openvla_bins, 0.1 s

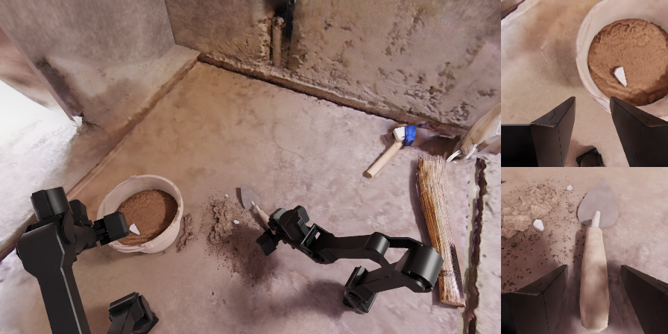R 68 186 973, -49 -14 86, 77 -54 35, 51. L -388 175 737, -16 18 97, 92 -33 22, 32. Camera 943, -2 -56 -83

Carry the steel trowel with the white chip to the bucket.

129 122 118 128 128 128 153 128 128 128 128 128 128 98
